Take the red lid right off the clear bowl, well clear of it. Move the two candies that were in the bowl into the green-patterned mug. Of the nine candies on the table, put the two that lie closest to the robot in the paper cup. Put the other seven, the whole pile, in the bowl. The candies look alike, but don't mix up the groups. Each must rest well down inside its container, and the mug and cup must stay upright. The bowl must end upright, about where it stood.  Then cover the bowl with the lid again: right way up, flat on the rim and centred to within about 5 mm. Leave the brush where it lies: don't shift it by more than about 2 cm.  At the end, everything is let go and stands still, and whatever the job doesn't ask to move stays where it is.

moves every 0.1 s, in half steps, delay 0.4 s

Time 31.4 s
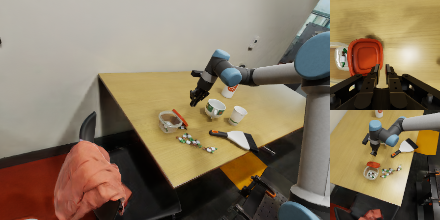C534 R578632471490599499585509552016

R483506483477498528500
R483506485477498528500
R484506487479500528500
R485506489482500524500
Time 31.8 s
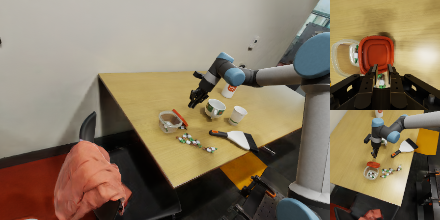C534 R576632468477597489582525551019

R487506488483500522500
R487506490485500521500
R490506491486498518500
R490504491488498518500
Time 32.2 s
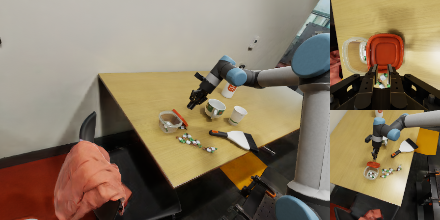C534 R574633465465591479578541548019

R491504493489498515500
R491504495488500513500
R492504497492500512500
R494504496491500510500
